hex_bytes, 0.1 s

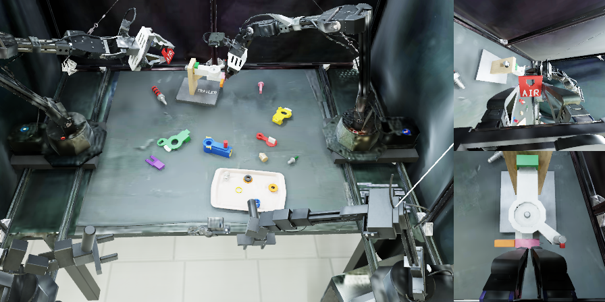R 7 904 1136, -42 90 10, 20 -1 98, 0. L -199 776 1084, 77 38 51, 45 -90 0, 47. Camera 1017, 0 76 65, 100 0 0

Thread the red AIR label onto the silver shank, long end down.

800800800800800800FFF8138588017898028C3ED5
